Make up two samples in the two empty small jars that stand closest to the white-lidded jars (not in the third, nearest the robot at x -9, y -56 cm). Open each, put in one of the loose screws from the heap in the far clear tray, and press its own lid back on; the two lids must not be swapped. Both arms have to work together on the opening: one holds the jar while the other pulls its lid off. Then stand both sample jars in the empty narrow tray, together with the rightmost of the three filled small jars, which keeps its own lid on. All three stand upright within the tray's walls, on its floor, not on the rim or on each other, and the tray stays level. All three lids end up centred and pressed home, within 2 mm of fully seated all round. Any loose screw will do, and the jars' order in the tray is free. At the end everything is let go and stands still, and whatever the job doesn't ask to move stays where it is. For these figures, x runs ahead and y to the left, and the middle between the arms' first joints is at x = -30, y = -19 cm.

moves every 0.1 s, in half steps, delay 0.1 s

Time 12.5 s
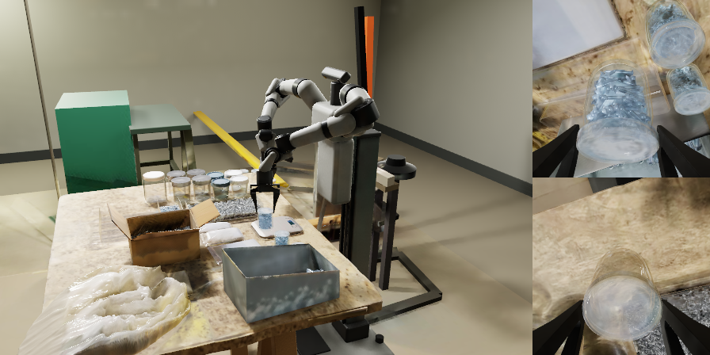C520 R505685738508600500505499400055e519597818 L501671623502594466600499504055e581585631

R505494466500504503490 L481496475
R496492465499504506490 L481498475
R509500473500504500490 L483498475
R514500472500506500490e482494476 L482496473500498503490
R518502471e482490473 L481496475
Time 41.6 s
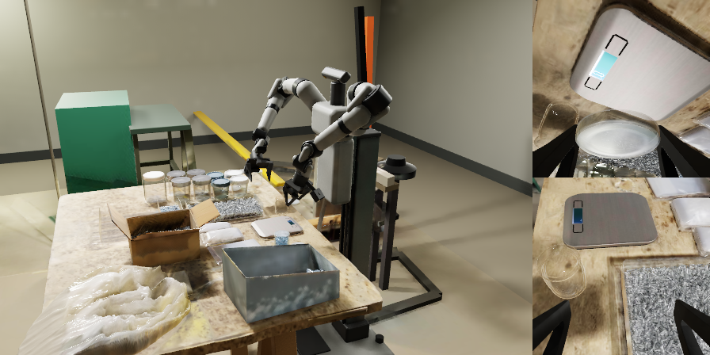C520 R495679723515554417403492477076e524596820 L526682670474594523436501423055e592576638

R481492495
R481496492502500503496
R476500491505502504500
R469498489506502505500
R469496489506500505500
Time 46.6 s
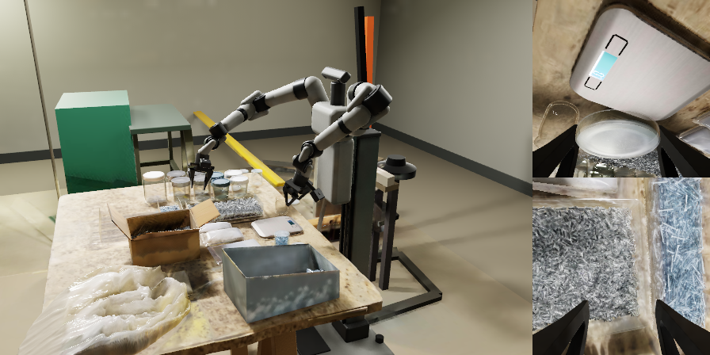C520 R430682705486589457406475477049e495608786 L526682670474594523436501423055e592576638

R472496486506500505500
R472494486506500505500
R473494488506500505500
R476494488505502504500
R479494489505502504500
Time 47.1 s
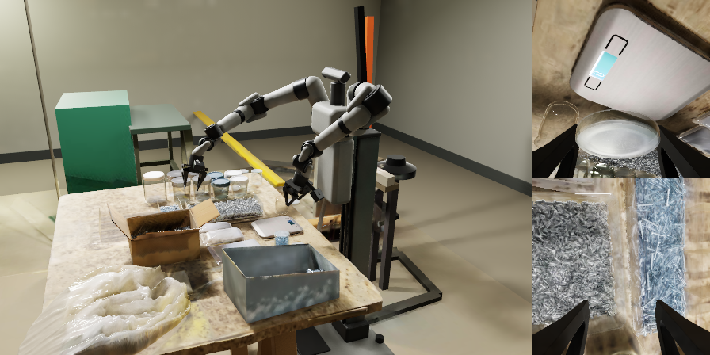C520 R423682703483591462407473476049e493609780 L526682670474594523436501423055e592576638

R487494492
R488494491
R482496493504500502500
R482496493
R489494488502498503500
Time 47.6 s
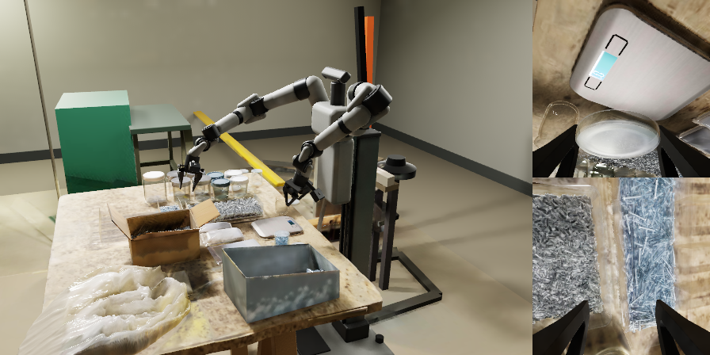C520 R419682702481592465407472477049e493610776 L526682670474594523436501423055e592576638

R489492488
R488494491501500502500
R488494491503500500500
R490494493
R490494490502498503500
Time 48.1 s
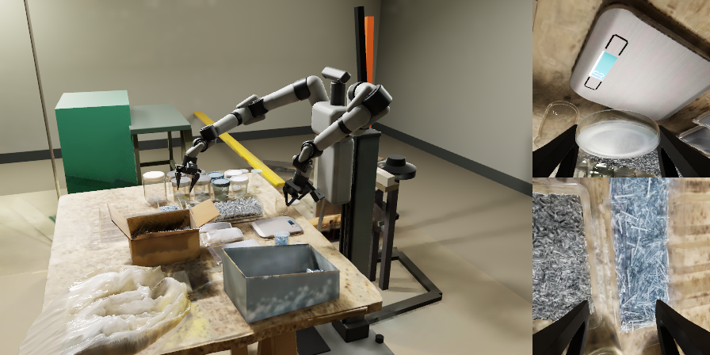C520 R416682701480592468407472477049e492610772 L526682670474594523436501423055e592576638

R488494491
R491494492
R490494493501500502500
R490496493
R491494492502500503500
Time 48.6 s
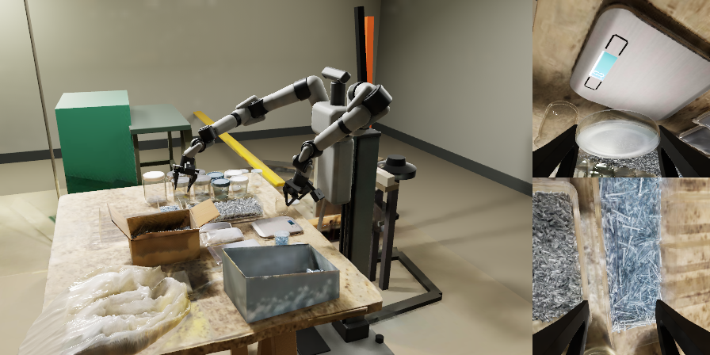C520 R414682700479593469407471476049e492610769 L526682670474594523436501423055e592576638

R491494492
R492494493
R494494495
R498496497
R499496496
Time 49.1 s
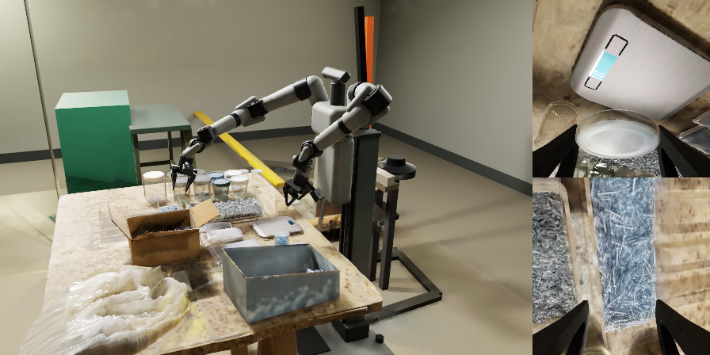C520 R412682700478593470408470476049e491611767 L526682670474594523436501423055e592576638

R499496496
R499496496
R499496496
R499496498
R499496498
R499496498
R499496498
R499496498
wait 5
R488524487500500493465
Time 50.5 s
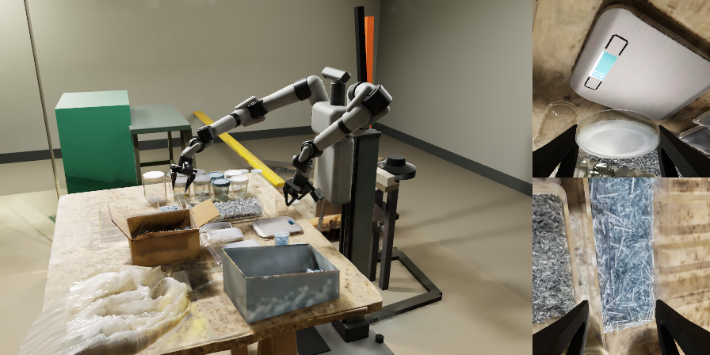C520 R412682699478593470408470476049e491611765 L526682670474594523436501423055e592576638

R473548475495502486465
R491546474496502488479
R512558476499498488500
R501552479498498491500
R499550486496502491500
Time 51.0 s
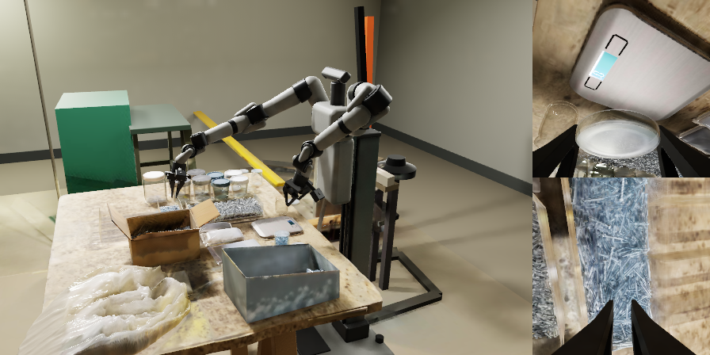C520 R406688696482593468406475477013e492616753 L526682670474594523436501423055e592576638

R509554486498500491500
R513548488501498494500
R512534489
R508526494
R502518496
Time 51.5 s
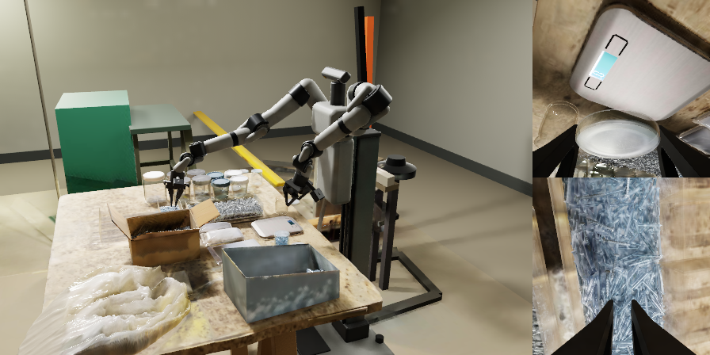C520 R406697695486594468405478478013e492624748 L526682670474594523436501423055e592576638

R503520498
R506520495
R508518494
R505516496
R502512499
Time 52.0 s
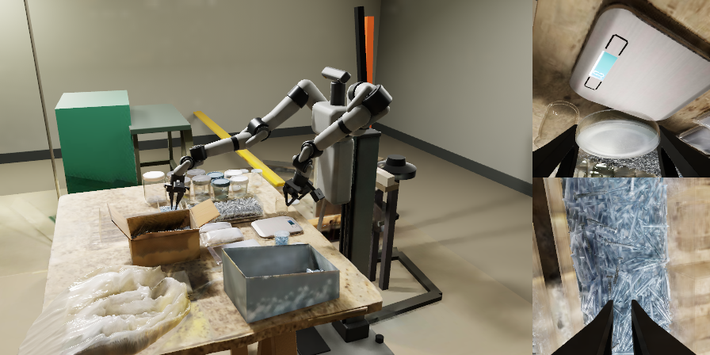C520 R406700695486594468405478478013e493629746 L526682670474594523436501423055e592576638

R505508496
R506506495
hold
R498502504
R496502505
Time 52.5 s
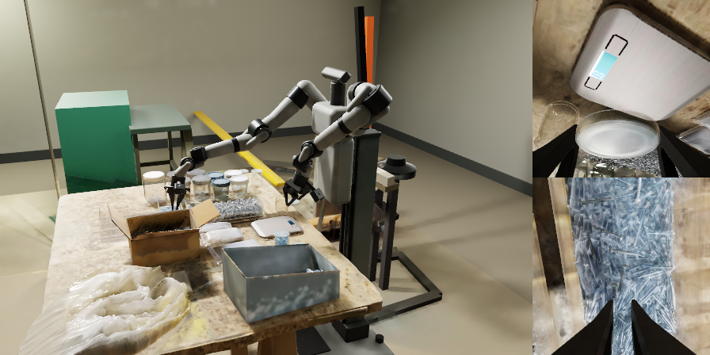C520 R407701693487594467405479477013e494630745 L526682670474594523436501423055e592576638

R496502505
hold
hold
R503504498
R502504499
hold
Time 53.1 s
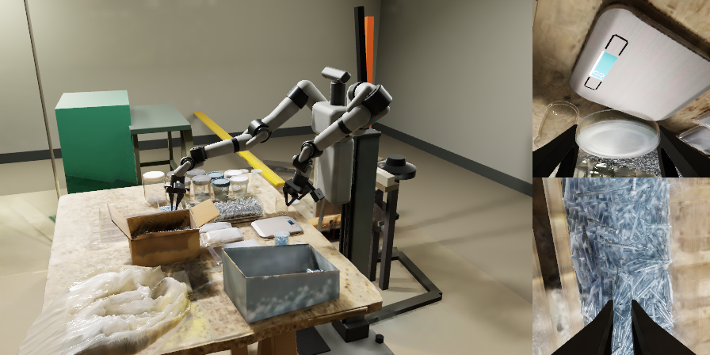C520 R406701694486594468405478478013e494630746 L526682670474594523436501423055e592576638

hold
hold
hold
R504508499
R504512499
R504516502
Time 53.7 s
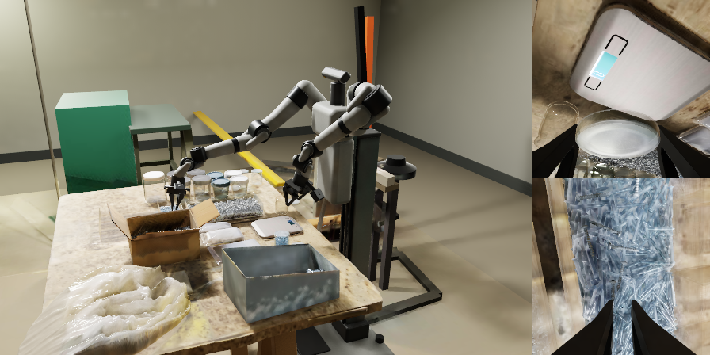C520 R406702694487594467405479478013e494631746 L526682670474594523436501423055e592576638

R501516504498502501500
R500512500
R501510502
R500510503
R498508504
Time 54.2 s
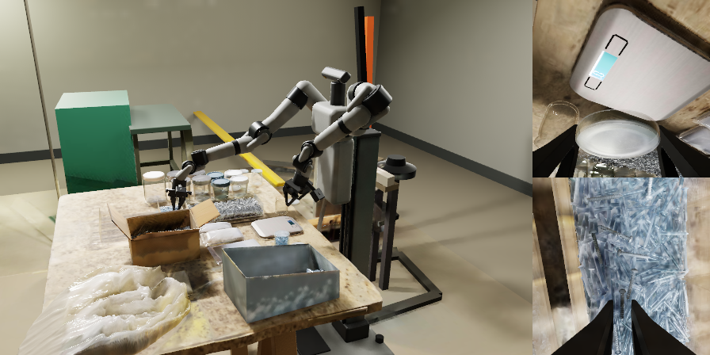C520 R408705693487593467405479478013e494632746 L526682670474594523436501423055e592576638

R498510504
R501514504
R504516502
R506514501
R508516501
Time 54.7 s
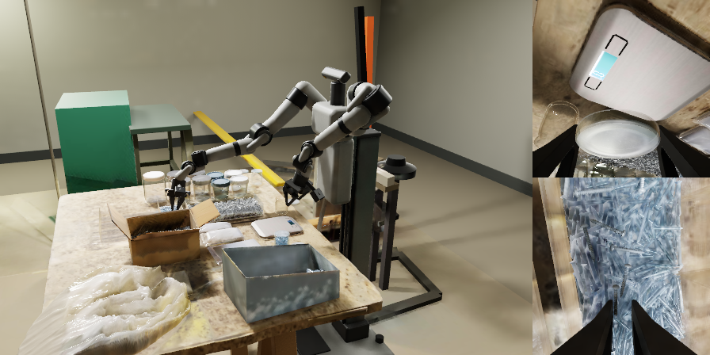C520 R406705694485593467405477478014e495634745 L526682670474594523436501423055e592576638

R508516501
R508516504500500500494
R508518504499500498494
R506516505500502497491
R500500500500500500504
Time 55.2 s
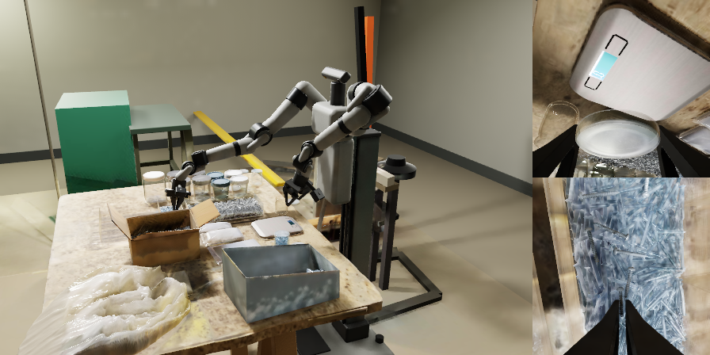C520 R407705693485593466405476477003e495634745 L526682670474594523436501423055e592576638

R500500500500500500507
R501504502500500500506
R501504504
R501504504
R498502504
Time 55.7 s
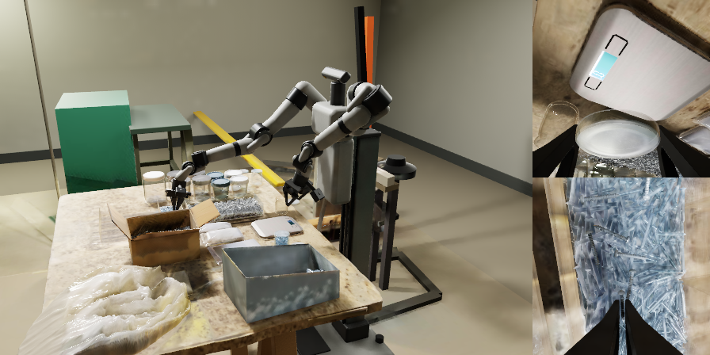C520 R407705693485593466406476477004e495634745 L526682670474594523436501423055e592576638

R496502508
R498502507
R498502504
R500502503
R498502504
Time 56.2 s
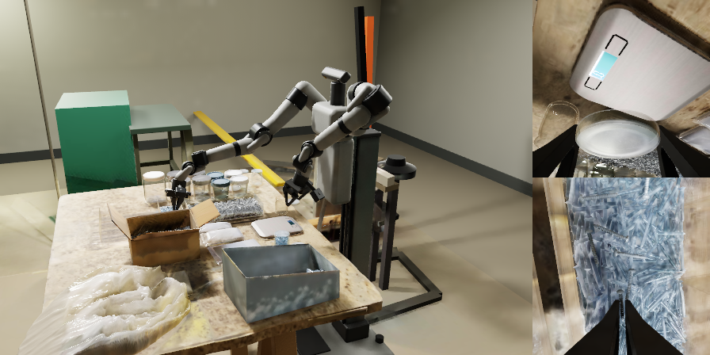C520 R407705693485593466406476477004e495634745 L526682670474594523436501423055e592576638

hold
R498502504
hold
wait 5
R503502500500500497505
R503504500502502496505
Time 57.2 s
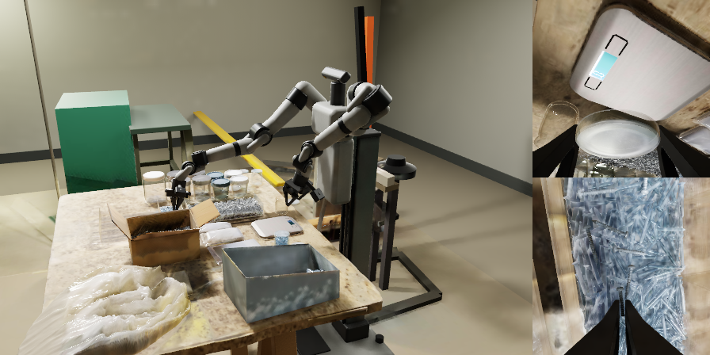C520 R407705694485593466405476478005e495634745 L526682670474594523436501423055e592576638

R503506500
R505508496
R506508498
R508510497
R506510498
